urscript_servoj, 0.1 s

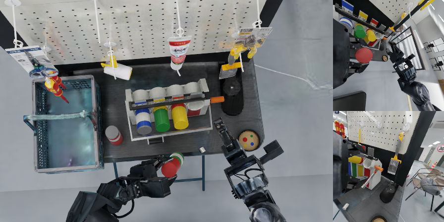R joints -6 -33 30 -100 -106 -6 -20, 547 -169 208, 89 30 -35, -23 -37 -90, 62. L joints -21 34 -44 -126 -4 50 -42, 420 -6 264, 35 -69 -63, -93 -17 -32, 44. Camera 280 4 1603, 22 -1 -97, -4 -100 0
servoj([-0.0961, -0.5746, 0.5158, -1.7394, -1.8442, -0.1125, -0.3432]) # right
rq_move(106) # right
servoj([-0.3718, 0.5939, -0.7667, -2.2072, -0.0713, 0.8717, -0.7374]) # left
rq_move(150) # left

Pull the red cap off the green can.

servoj([-0.0473, -0.6231, 0.5645, -1.7993, -1.6990, -0.1463, -0.3278]) # right
rq_move(103) # right
servoj([-0.3697, 0.6057, -0.7432, -2.2020, -0.0576, 0.8607, -0.7545]) # left
rq_move(255) # left
